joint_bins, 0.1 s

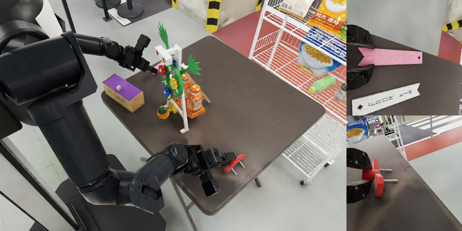R joints -1 -31 31 -77 -153 -27 5, 479 -374 -130, 77 -18 -61, -52 37 -77, 21. L joints -24 20 -37 -53 55 18 26, 565 270 -150, 63 13 -77, 20 -98 0, 37. Camera -38 -644 820, 39 49 -78, 78 -63 0

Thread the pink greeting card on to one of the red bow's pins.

128 128 128 128 128 128 128 0 128 128 128 128 128 128 128 0
